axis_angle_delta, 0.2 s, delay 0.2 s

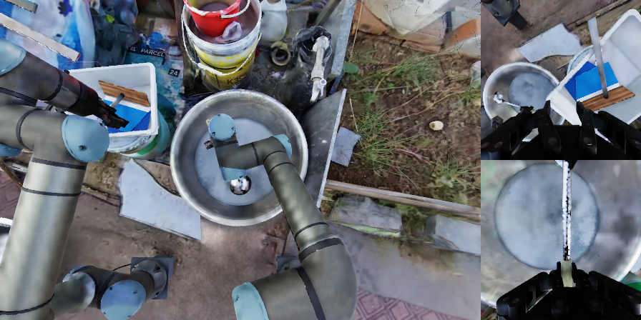R 570 14 304, 15 12 -98, -51 86 3, 22. L 566 295 577, 6 -14 -99, 68 73 -6, 54. Camera 314 -74 1202, 19 0 -98, 0 -100 0

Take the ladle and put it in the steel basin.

right position: 2.6 2.1 -10.7; rotation: -0.10 0.08 -0.99 22.3; gripper: 0.0
left position: 3.7 9.3 -2.2; rotation: 0.24 0.18 0.95 21.6; gripper: 5.5
